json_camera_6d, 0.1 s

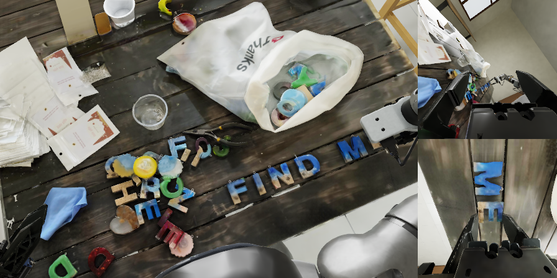R 345 -10 710, -8 34 94, -34 -89 30, 41. L -251 117 533, 53 -83 15, 35 5 -94, 81. Camera 701, 0 -32 -95
{"right": {"position": [0.345, -0.010, 0.710], "rotation": [-0.937, 0.297, -0.184, -0.341, -0.891, 0.299], "gripper": 0.041}, "left": {"position": [-0.251, 0.117, 0.533], "rotation": [-0.769, -0.553, -0.319, 0.350, 0.053, -0.935], "gripper": 0.081}}

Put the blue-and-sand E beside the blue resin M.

{"right": {"position": [0.354, -0.010, 0.707], "rotation": [-0.944, 0.291, -0.155, -0.326, -0.895, 0.304], "gripper": 0.000}, "left": {"position": [-0.252, 0.117, 0.534], "rotation": [-0.769, -0.555, -0.319, 0.350, 0.052, -0.935], "gripper": 0.082}}
